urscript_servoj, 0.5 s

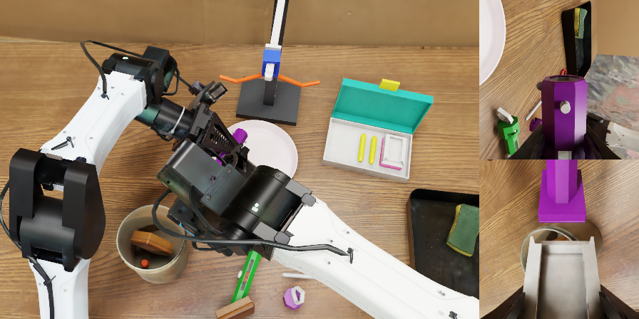R joints 55 91 90 -64 1 86, 225 57 235, 29 35 -89, -45 -78 -45, 45. L joints -13 126 107 -74 63 5, 372 6 177, -23 -86 -45, -16 -42 89, 24. Camera -2 -2 867, 46 -1 -89, 1 -100 1
servoj([0.9567, 1.5838, 1.5659, -1.1149, 0.0206, 1.5018]) # right
rq_move(133) # right
servoj([-0.2288, 2.1944, 1.8655, -1.2899, 1.1000, 0.0799]) # left
rq_move(190) # left

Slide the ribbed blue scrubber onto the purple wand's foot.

servoj([0.8990, 1.5667, 1.5505, -1.0975, -0.0683, 1.4629]) # right
rq_move(255) # right
rq_move(255) # left
